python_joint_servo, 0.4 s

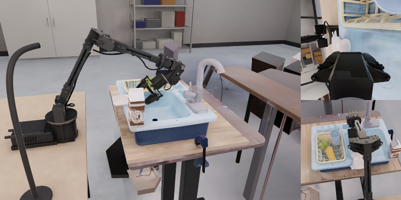R joints -1 29 -9 0 123 -90, 274 -10 68, -81 1 -59, 59 -1 -81, 43. Camera 108 -716 384, 24 88 -42, 97 -26 1
arm.servo_j([-0.020, 0.512, -0.155, -0.007, 2.145, -1.573])
arm.gripper.move(0.043)

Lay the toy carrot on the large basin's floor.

arm.servo_j([-0.015, 0.389, -0.159, 0.157, 1.994, -1.324])
arm.gripper.move(0.046)
